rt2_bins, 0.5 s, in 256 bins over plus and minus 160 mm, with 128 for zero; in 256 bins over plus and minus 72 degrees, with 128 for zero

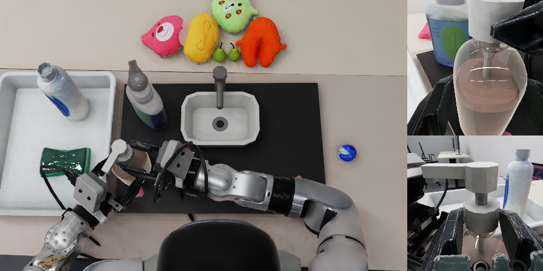R 221 171 127, 24 97 2, 97 -24 0, 32. L 215 175 76, 82 -54 -15, -55 -84 1, 55. Camera 3 3 849, 33 4 -94, 2 -100 -4

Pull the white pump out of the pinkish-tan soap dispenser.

0 129 128 185 128 128 128 207 128 128 128 128 128 128 134
